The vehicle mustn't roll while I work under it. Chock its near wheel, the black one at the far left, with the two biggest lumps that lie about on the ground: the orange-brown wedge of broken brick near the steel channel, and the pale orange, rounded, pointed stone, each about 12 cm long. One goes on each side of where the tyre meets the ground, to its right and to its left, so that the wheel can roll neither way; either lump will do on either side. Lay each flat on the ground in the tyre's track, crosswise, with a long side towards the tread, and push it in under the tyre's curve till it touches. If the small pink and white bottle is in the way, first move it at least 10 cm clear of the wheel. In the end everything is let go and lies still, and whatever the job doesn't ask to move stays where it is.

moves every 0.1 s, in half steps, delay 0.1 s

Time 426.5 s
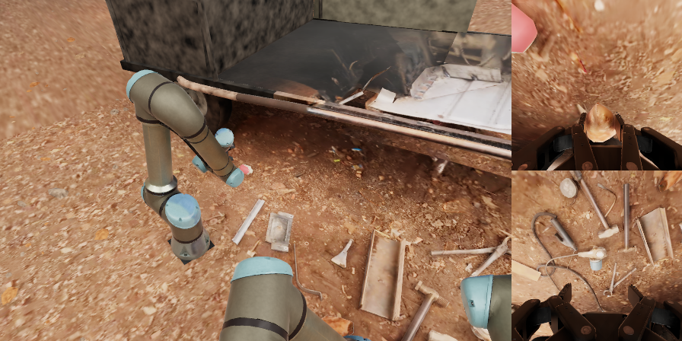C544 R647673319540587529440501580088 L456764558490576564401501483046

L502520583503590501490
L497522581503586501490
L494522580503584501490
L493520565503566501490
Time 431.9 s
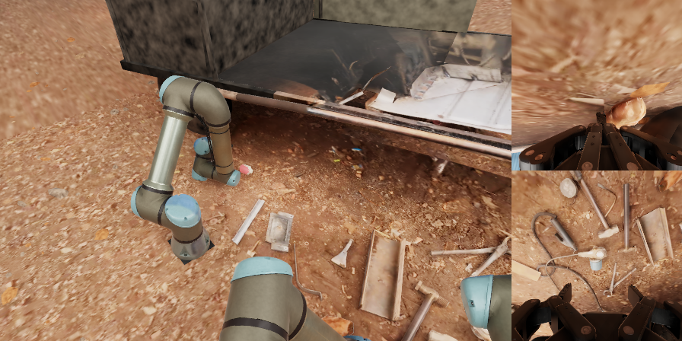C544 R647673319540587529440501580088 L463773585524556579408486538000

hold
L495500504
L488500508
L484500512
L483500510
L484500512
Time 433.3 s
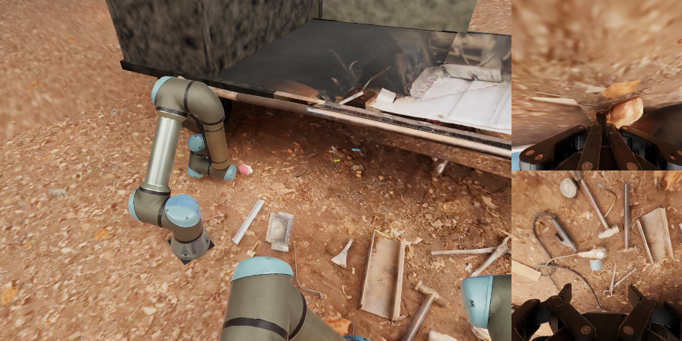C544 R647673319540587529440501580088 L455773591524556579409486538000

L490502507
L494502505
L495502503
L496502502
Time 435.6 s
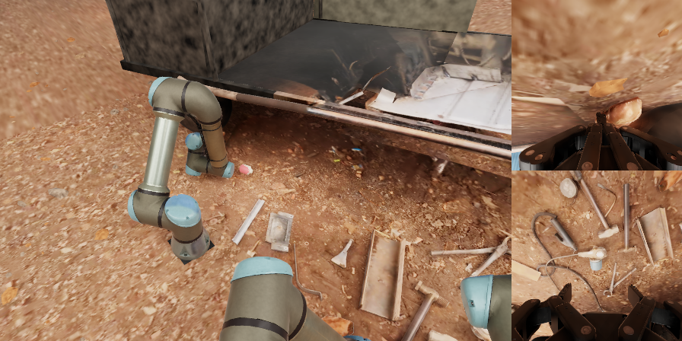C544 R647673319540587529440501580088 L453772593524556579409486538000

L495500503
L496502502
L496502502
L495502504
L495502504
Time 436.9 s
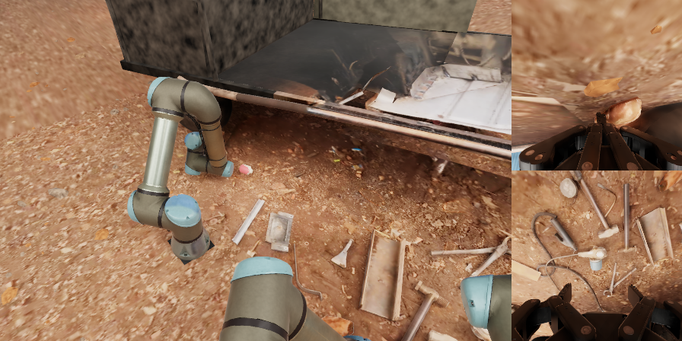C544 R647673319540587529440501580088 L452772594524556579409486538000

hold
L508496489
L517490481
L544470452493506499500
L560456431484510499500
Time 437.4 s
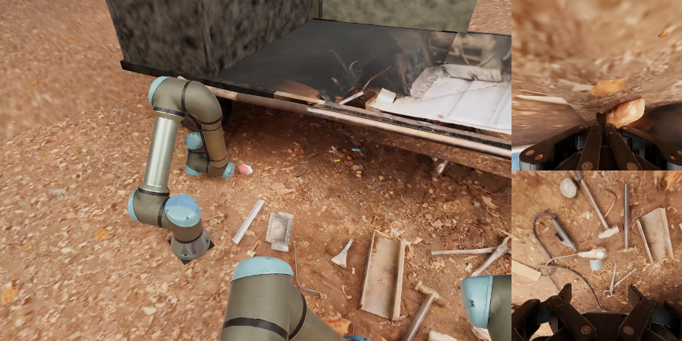C544 R647673319540587529440501580088 L455771591525557578409487539000

L577440410475516499500
L579438405471516500500
L583438396471518500500
L587444390472520502500
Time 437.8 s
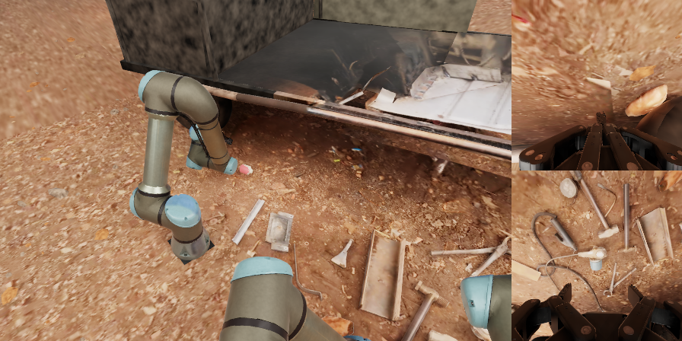C544 R647673319540587529440501580088 L469760573532570564413494549000

L590456382478522504540
L592466376480522505540
L590480368486522509540
L591486366489522510540
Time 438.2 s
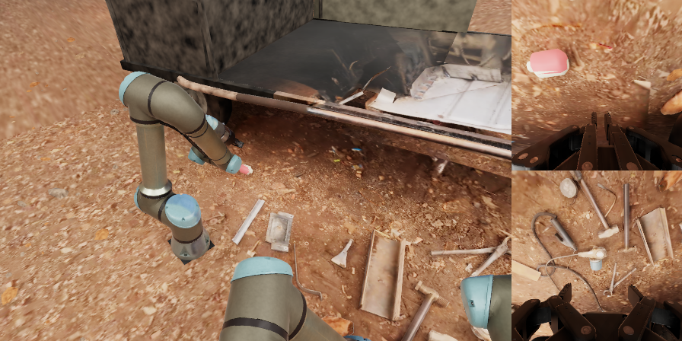C544 R647673319540587529440501580088 L486754551538578549421499561027

L592494363492522511540
L592496363490522511540
L592496363490522511535
L590494364492524511522
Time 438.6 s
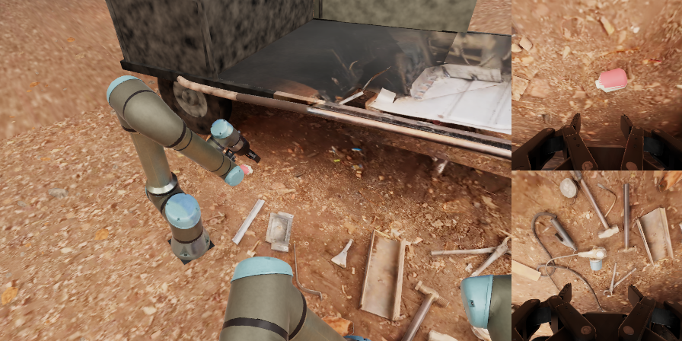C544 R647673319540587529440501580088 L503753526538584539431498572077

L589494362492524511510
L588496360492524511500
L586496359493522508500
L583496358494522505500
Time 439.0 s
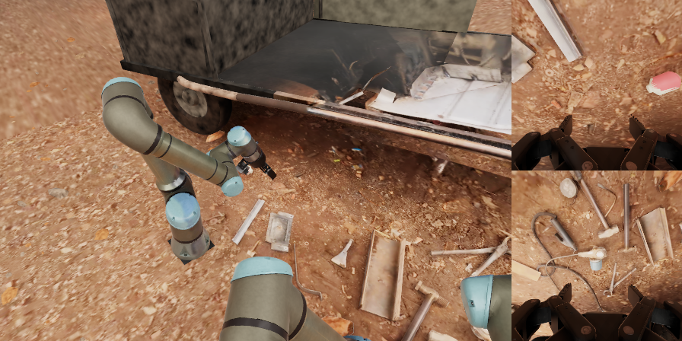C544 R647673319540587529440501580088 L519752500537588529443498582087

L575496356495524504500
L571498353495524504500
L565498349496524500500
L563498348496522500500
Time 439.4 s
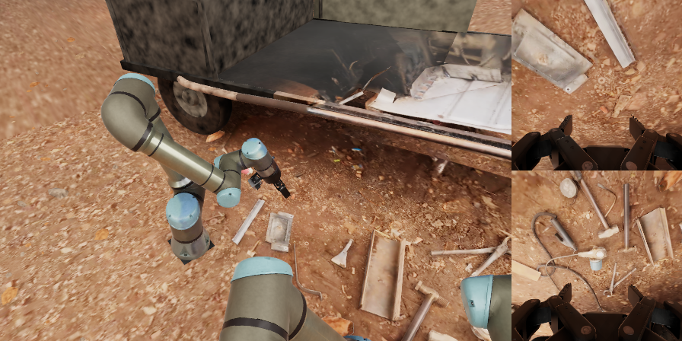C544 R647673319540587529440501580088 L533752473539590520456499590087

L555500345496524497500
L549502343498522496500
L541504341500524491500
L537504341500522491500
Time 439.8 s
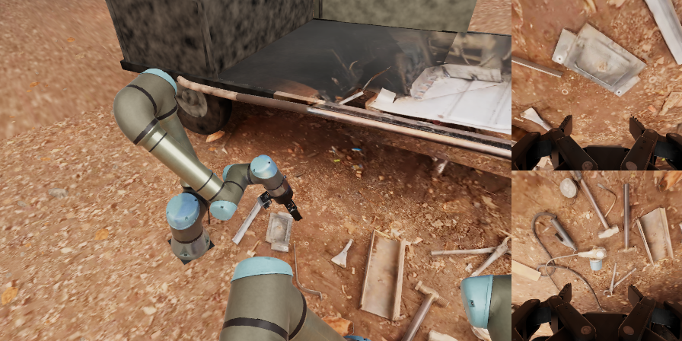C544 R647673319540587529440501580088 L542752444544589513469502595087

L530506340500522487500
L524506338500522487500
L517508337503522483500
L513508337503522483500
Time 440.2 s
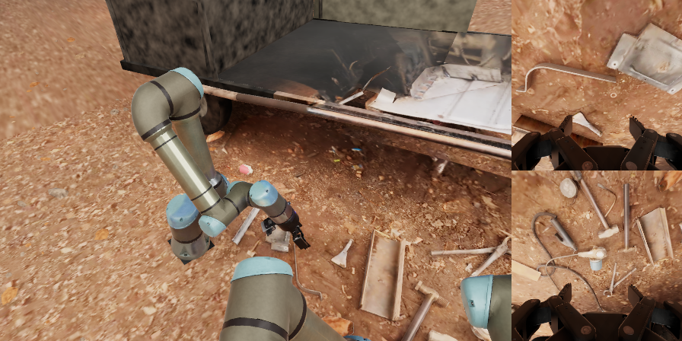C544 R647673319540587529440501580088 L547753414553585506484503599087

L510506336501520479500
L506508337501522479500
L506508335503522479500
L506508335504522480500
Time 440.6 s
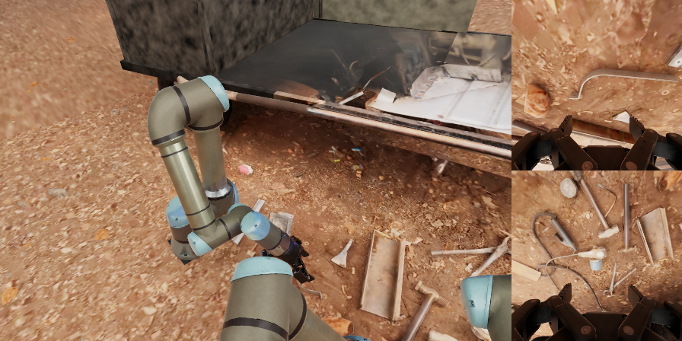C544 R647673319540587529440501580088 L549754384564577499498503600087

L506506342502520481500
L505506349502518481500
L504506378501516484500
L504506401503512488500
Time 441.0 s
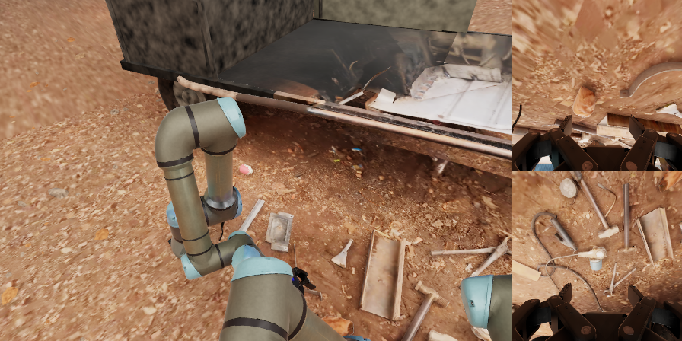C544 R647673319540587529440501580088 L550755356572569492510501599087

L503502450501506493500
L500500478
hold
hold
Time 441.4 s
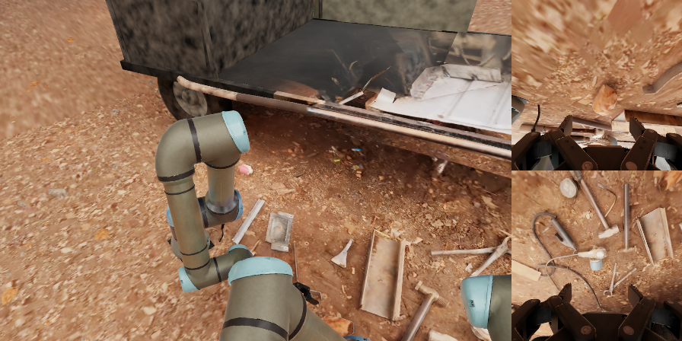C544 R647673319540587529440501580088 L550756350574567490513500599087

hold
L515516508500514500500
L530530517500530500500
L541546525501540502500
L541548525501538502500
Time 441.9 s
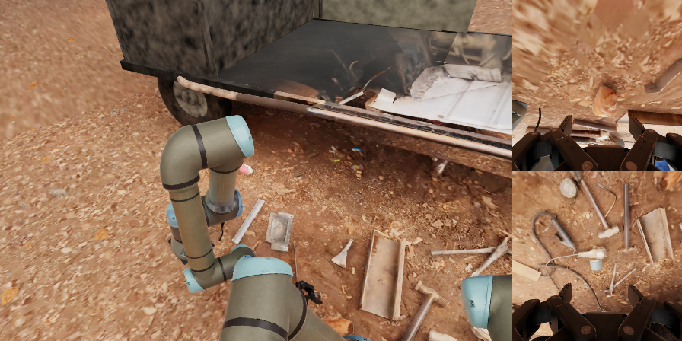C544 R647673319540587529440501580088 L554760352572567479527500596087

L532548516501526502500
L525544506502514499500
L518538496
L516538497
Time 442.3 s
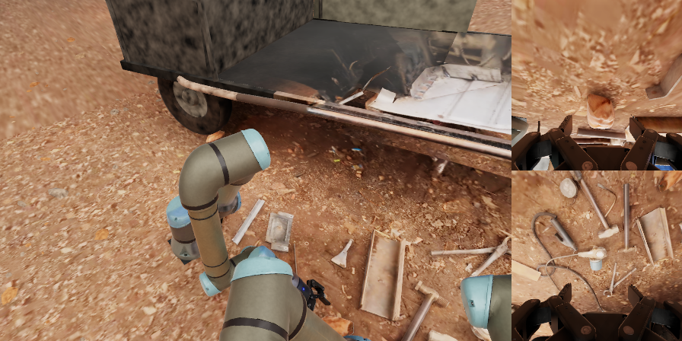C544 R647673319540587529440501580088 L559768354569567471539500592087

L513532496
L511528495
L507514497500502500460
L502506499500502500460
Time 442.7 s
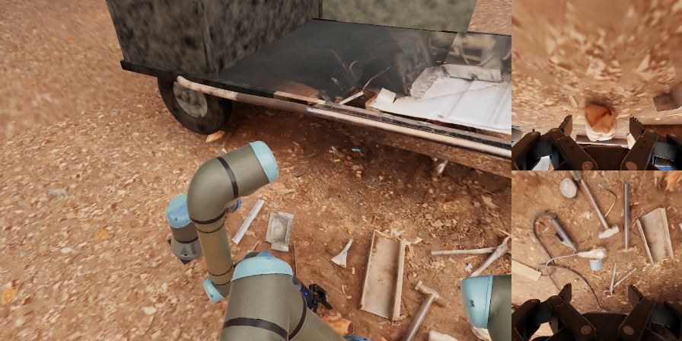C544 R647673319540587529440501580088 L561773353569567471539500592086

L500498500500500500460
L500498500500500500460
L500498500500500500460
L500498500500500500460
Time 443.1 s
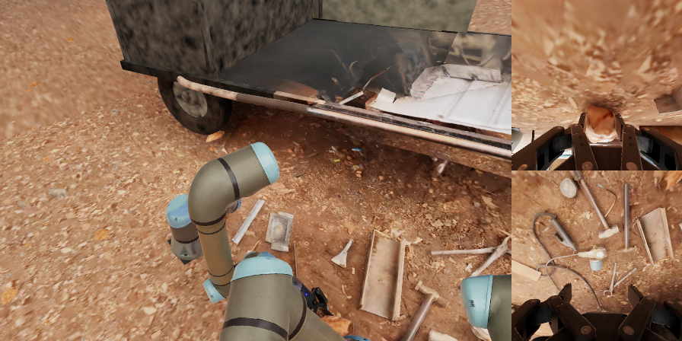C544 R647673319540587529440501580088 L561773353568567471539499592047

L500498500498500501460
L502500499498500501460
L502500499
hold
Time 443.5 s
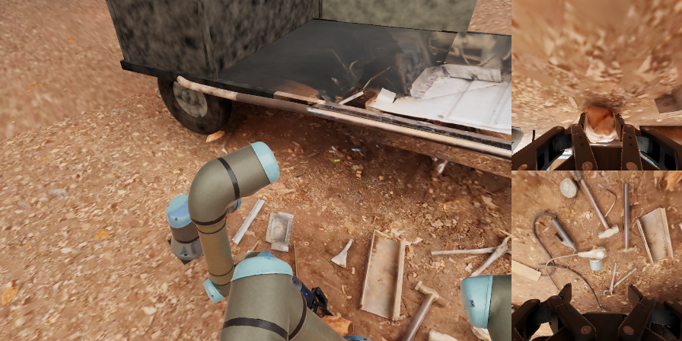C544 R647673319540587529440501580088 L561773353568567471539500592047

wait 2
L495470504
L493444508
L486402522
L485386529500498500490
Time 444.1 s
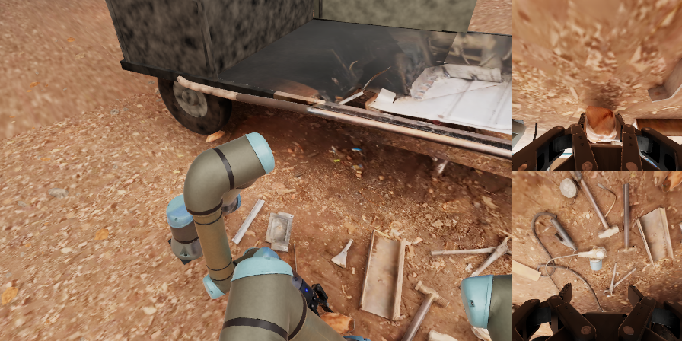C544 R647673319540587529440501580088 L560764354568567471539500592047

L487392575501490502490
L494418612501484502490
L500456653502478504490
L503476660500478504490
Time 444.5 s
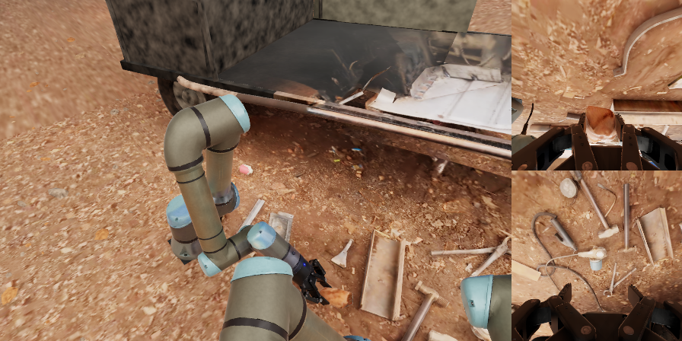C544 R647673319540587529440501580088 L559748372570568477532500595047

L505494668500476504490
L505496668500476504490
L505498668500474504490
L505498668500476504490
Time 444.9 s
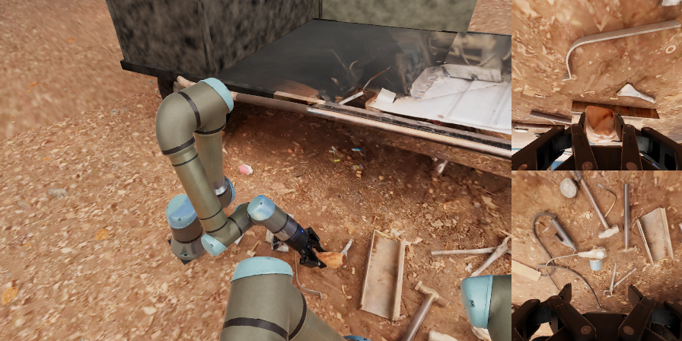C544 R647673319540587529440501580088 L560747403570570488516501599047

L505498668500476504490
L503498669500476504490
L496498668500474504490
L489498667502474504490
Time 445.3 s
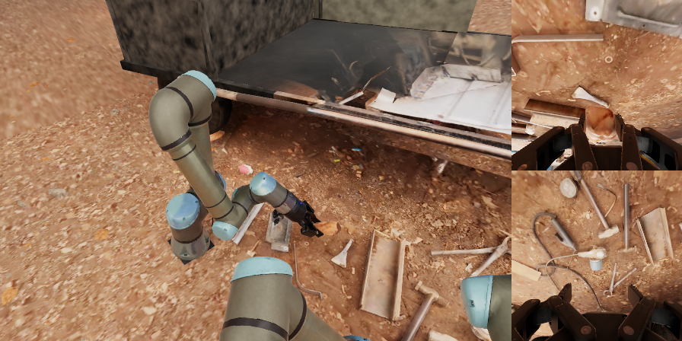C544 R647673319540587529440501580088 L560747434569572499501501600047

L475498665502476504490
L468498664501476502490
L452498660499474503490
L444498656501474502490
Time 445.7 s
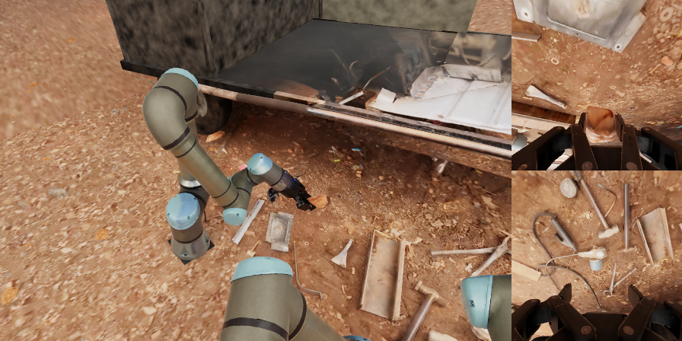C544 R647673319540587529440501580088 L555747465567573510484501599047

L425500649501476502490
L417502646501476502490
L404504637500476500490
L397504631500476500490
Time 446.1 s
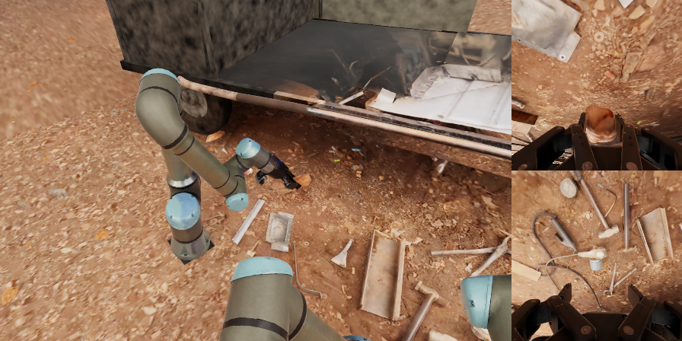C544 R647673319540587529440501580088 L540747492564574521469500595047

L384504620502478499490
L377506614502478499490
L368506603502480499490
L363506599501480497490
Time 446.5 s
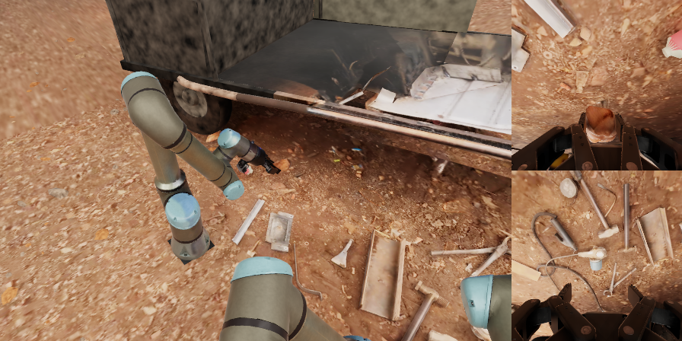C544 R647673319540587529440501580088 L518748514561573530456499590047

L358508588501482497490
L356508584501482497490
L354508579502482499490
L355506581502482499490
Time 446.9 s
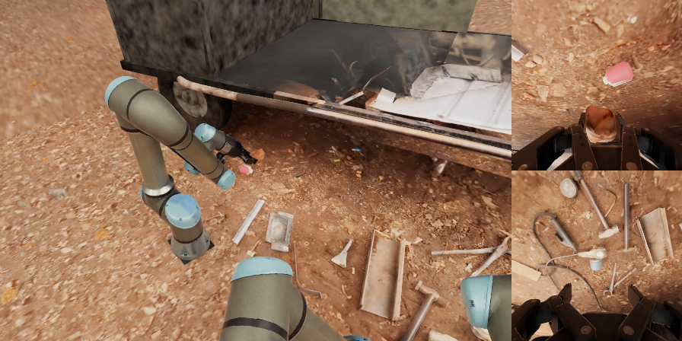C544 R647673319540587529440501580088 L492749530558572538446499584047

L354508579501484497490
L355508581501484497490
L356510580501484497490
L358510579501484497490
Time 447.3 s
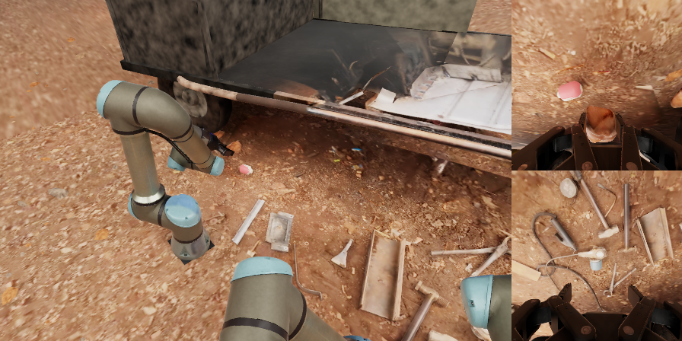C544 R647673319540587529440501580088 L465750544554571545437499578047

L360512578501486497490
L361514580501486497490
L363516581502486499490
L363516581502488499490
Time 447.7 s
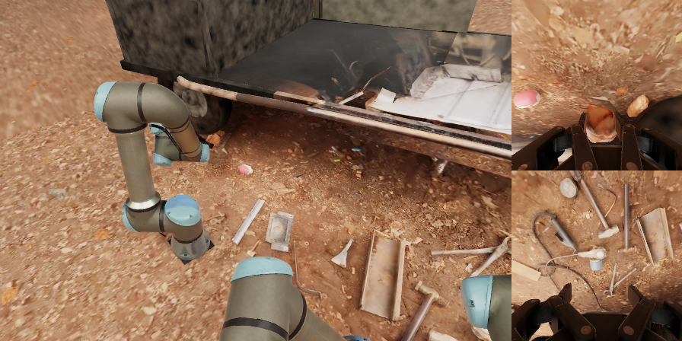C544 R647673319540587529440501580088 L439752559551570550430500571047

L368516581502488499490
L371516582501490497490
L372518581499490498490
L372520581499490498490
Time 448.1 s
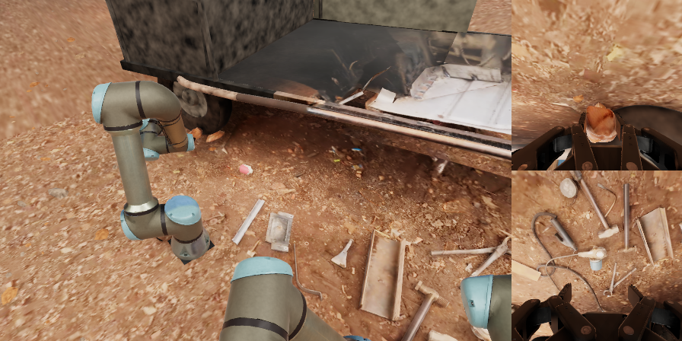C544 R647673319540587529440501580088 L415755575548569554425500566047

L375522582500490500490
L375522582502492499490
L376522584502492499490
L376522584501492497490
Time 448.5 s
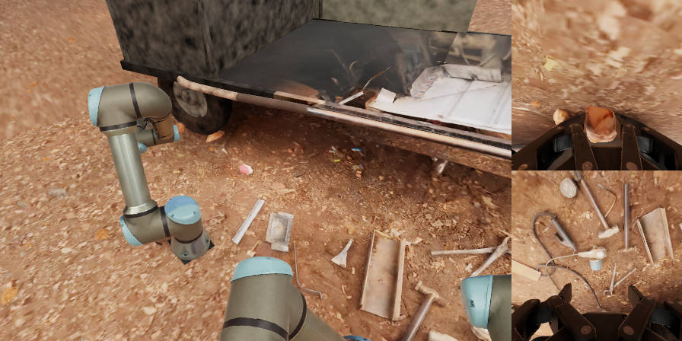C544 R647673319540587529440501580088 L392759590545568558422499562047

L378524583501492497490
L378522583501492497490
L397524591502492499490
L417524600500494500490
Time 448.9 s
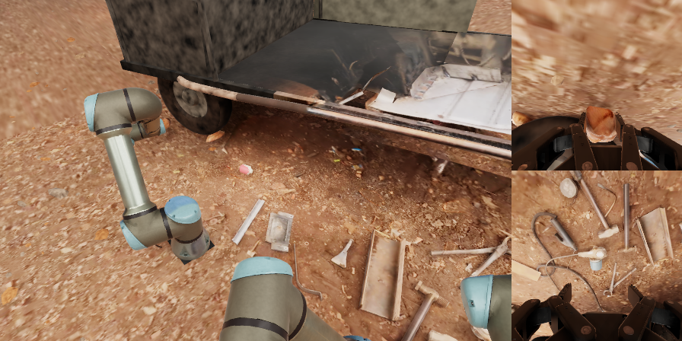C544 R647673319540587529440501580088 L370763606543567561418500558046

L472524604
L509522602499496498490
L548520592
L553516583
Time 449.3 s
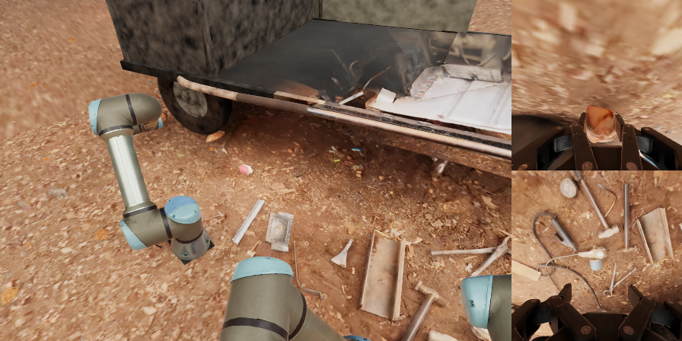C544 R647673319540587529440501580088 L368767625542567562417500556046

L549512565
L538510553
L522506527
L511504513
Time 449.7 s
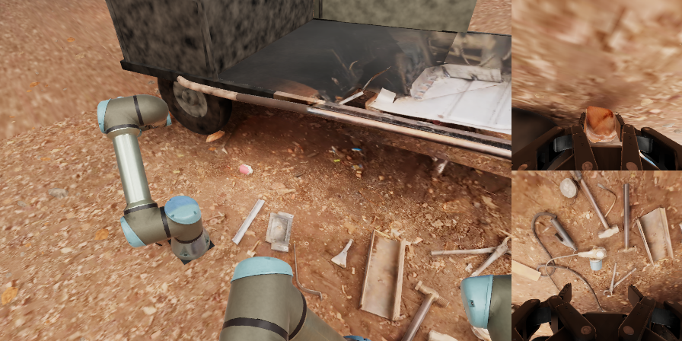C544 R647673319540587529440501580088 L376768635542567562417500556046

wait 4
L506504499
L512508497
L516510497
L516510497
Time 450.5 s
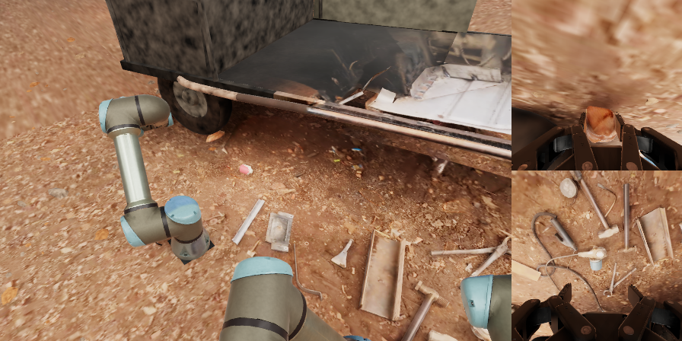C544 R647673319540587529440501580088 L377770634542567562417500556046

L516510497
L516510497
L516510497
L514510498
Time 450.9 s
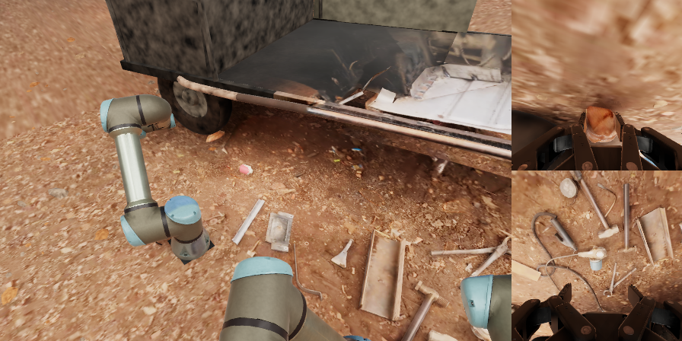C544 R647673319540587529440501580088 L380771634542567562417500556046

L514512498
L514512498
L512510497
L505508497
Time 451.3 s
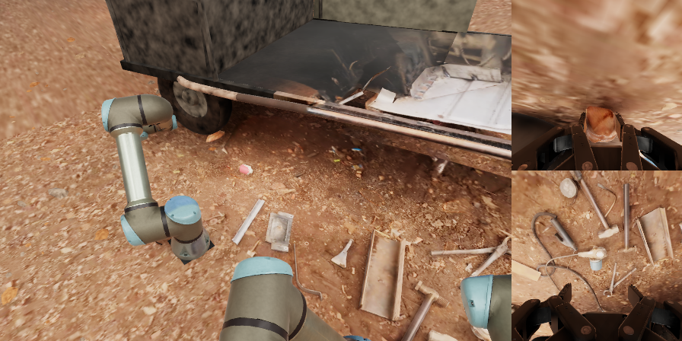C544 R647673319540587529440501580088 L382773634542567562417500556046

L502506499
L500508500
L500506500
L500508500
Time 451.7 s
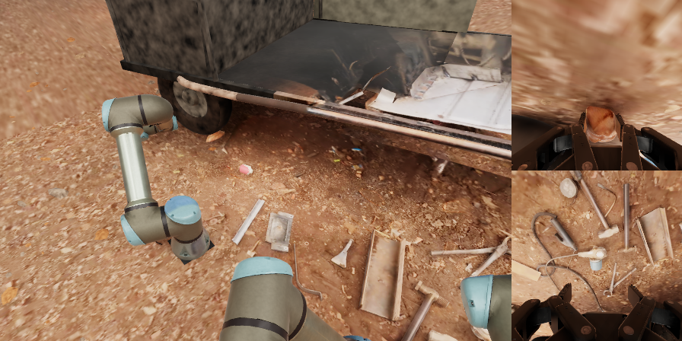C544 R647673319540587529440501580088 L382773634542567562417500556046

L501510497
L500500500
hold
hold
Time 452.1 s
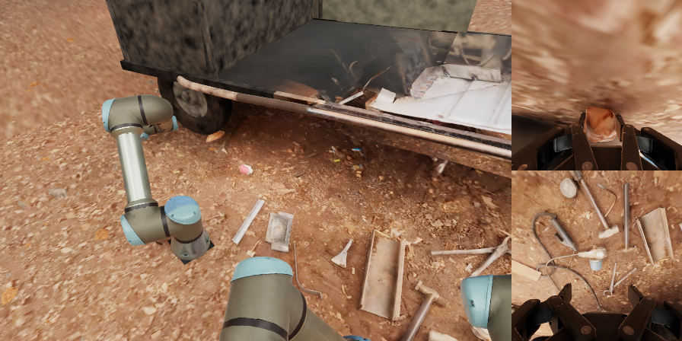C544 R647673319540587529440501580088 L382773634542567562417500556046

hold
hold
L500500500500500500515
L499498498500500500515
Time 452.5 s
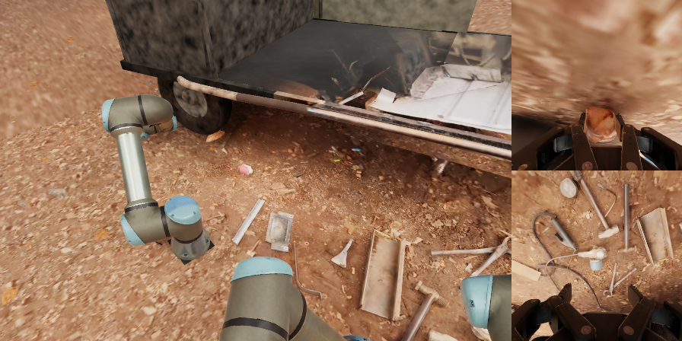C544 R647673319540587529440501580088 L382773634542567562417500556046

L494486492500500500515
L490474483500500500510
L481454474
L478446468
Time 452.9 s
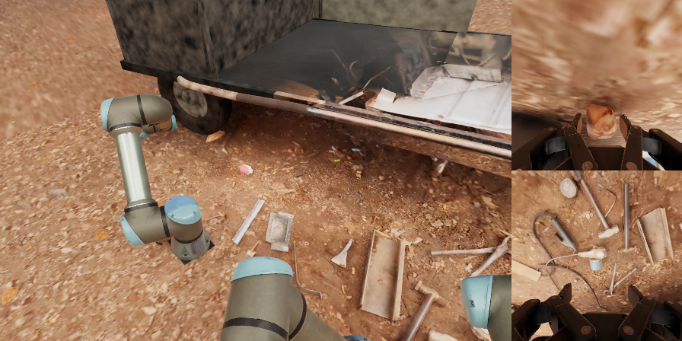C544 R647673319540587529440501580088 L381770632542567562417500556061

L470454497498510492460
L466470527497518484460
L463486557497526479460
L468500558496526478460
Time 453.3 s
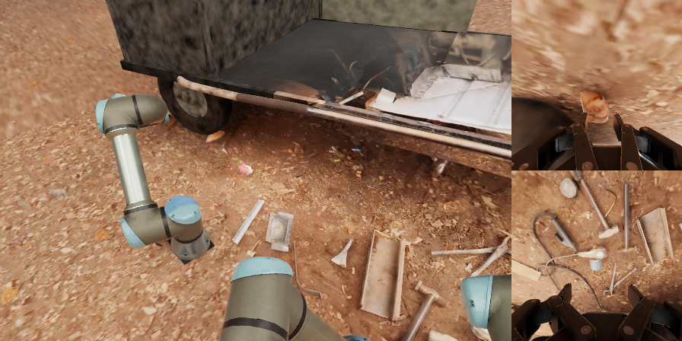C544 R647673319540587529440501580088 L375763635552564556423508563028

L480520552497524479472
L494536538496520482481
L509546520497514488500
L515544508498510492500
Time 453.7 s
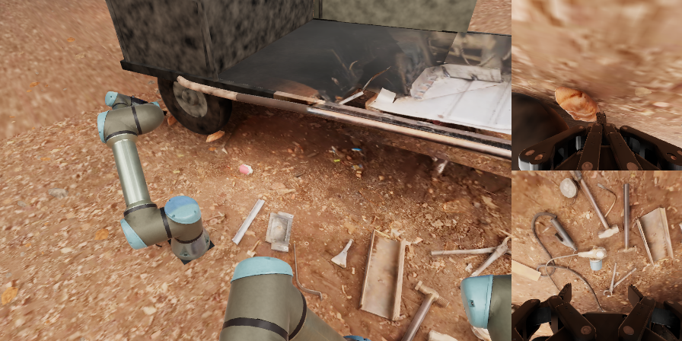C544 R647673319540587529440501580088 L373768643566558547433517573000

L514534498
L514522498
L510510497
L506504499
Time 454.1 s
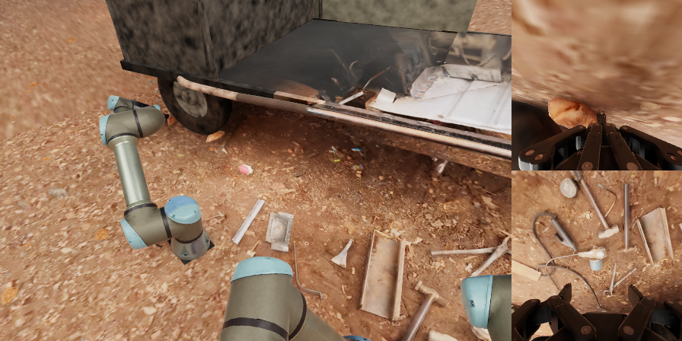C544 R647673319540587529440501580088 L376773642568557546435518574000

hold
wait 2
L507500497
L513500494
L519498493
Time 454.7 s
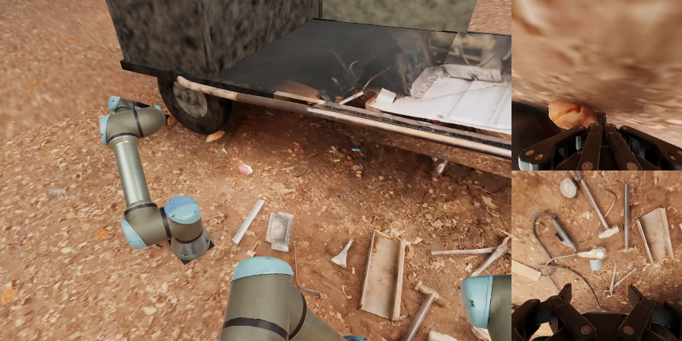C544 R647673319540587529440501580088 L377773642568557545435519574000

L517494494
L519496493
L519496493
L520496495
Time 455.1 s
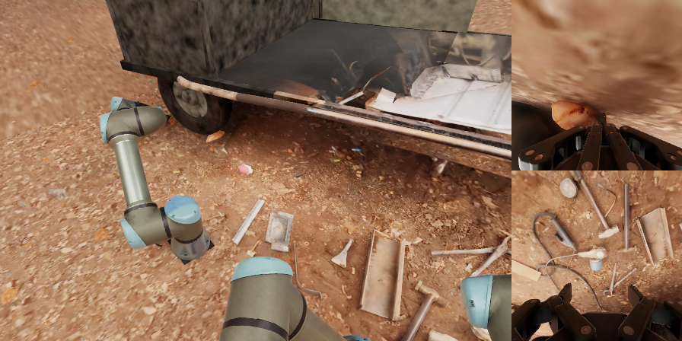C544 R647673319540587529440501580088 L380773641568557545435519574000

L520496495
L519496493
L519496493
L515496495
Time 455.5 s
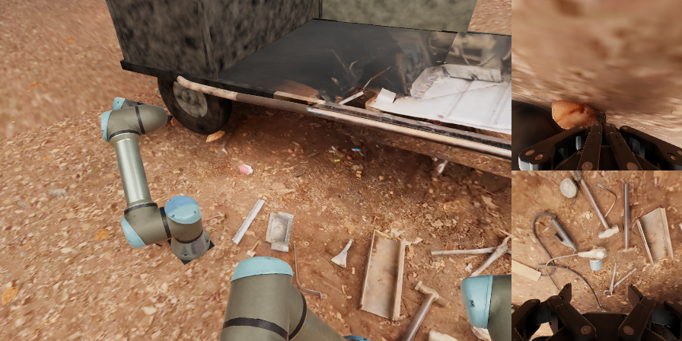C544 R647673319540587529440501580088 L383773639568557545435519574000

L512498497
L508498498
L508498498
L508498498
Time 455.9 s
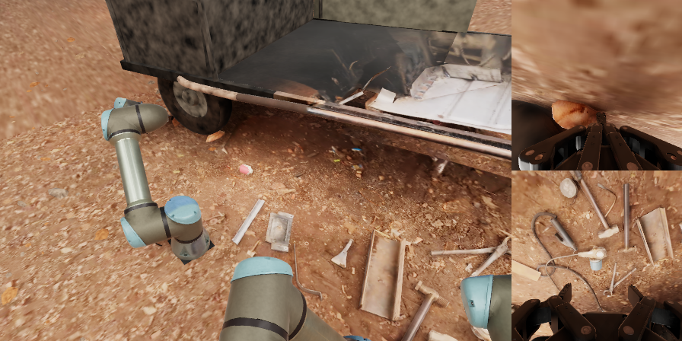C544 R647673319540587529440501580088 L385773639568557546435519574000

L508498498
L506498499
L506498499
L508498498
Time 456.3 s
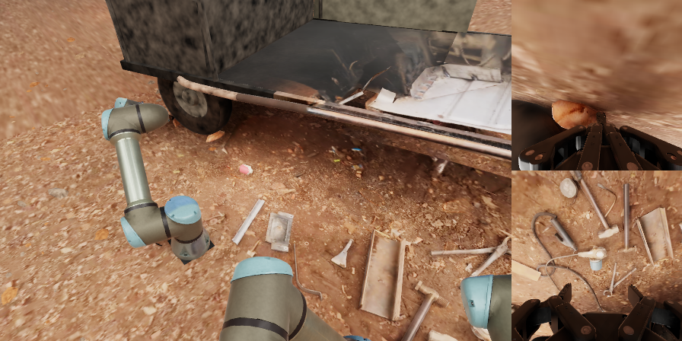C544 R647673319540587529440501580088 L386773639568557546435519574000

L508498498
L507498497
L507498497
L507498497
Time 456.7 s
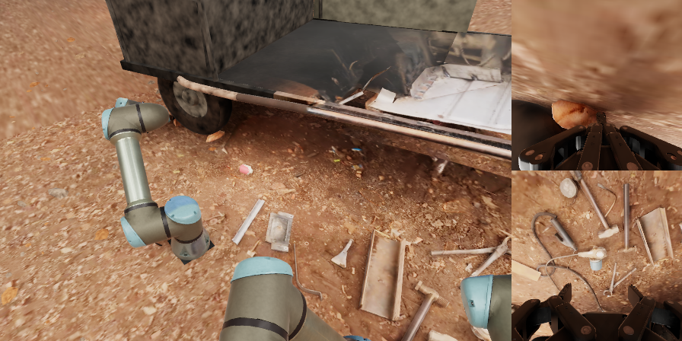C544 R647673319540587529440501580088 L386773638568557546435518574000

L510498497
L500500500
hold
hold
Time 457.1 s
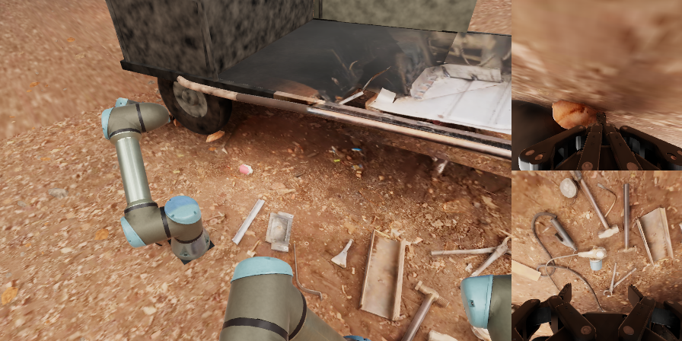C544 R647673319540587529440501580088 L386773638568557546435518574000

hold
hold
L488496497
L476490496
L459476480502496504500
